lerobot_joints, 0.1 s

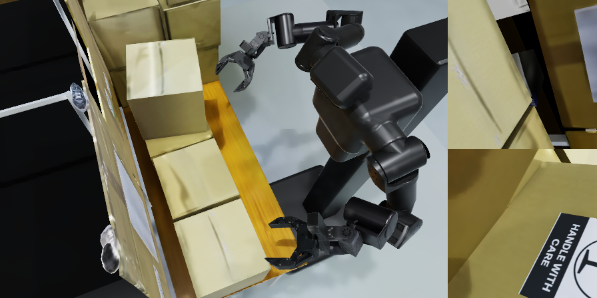R joints 64 -18 -59 -149 -27 26 40, 271 -405 290, 79 21 -58, 41 -88 24, 103. L joints 14 17 25 -161 -10 69 -60, 395 257 349, 79 -40 -46, -52 -84 -15, 103. Camera 596 441 1356, -18 -46 -87, -93 36 0
{"right_j1.pos": 64.2, "right_j2.pos": -18.1, "right_j3.pos": -58.6, "right_j4.pos": -148.9, "right_j5.pos": -26.5, "right_j6.pos": 25.6, "right_j7.pos": 39.5, "right_grip.pos": 100, "left_j1.pos": 14.1, "left_j2.pos": 17.1, "left_j3.pos": 24.9, "left_j4.pos": -160.9, "left_j5.pos": -10.2, "left_j6.pos": 69.2, "left_j7.pos": -60.0, "left_grip.pos": 100}

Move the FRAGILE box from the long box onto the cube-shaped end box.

{"right_j1.pos": 65.1, "right_j2.pos": -21.4, "right_j3.pos": -63.3, "right_j4.pos": -142.9, "right_j5.pos": -24.4, "right_j6.pos": 18.7, "right_j7.pos": 43.1, "right_grip.pos": 100, "left_j1.pos": 9.2, "left_j2.pos": 20.1, "left_j3.pos": 15.6, "left_j4.pos": -160.1, "left_j5.pos": -10.0, "left_j6.pos": 64.9, "left_j7.pos": -57.1, "left_grip.pos": 100}
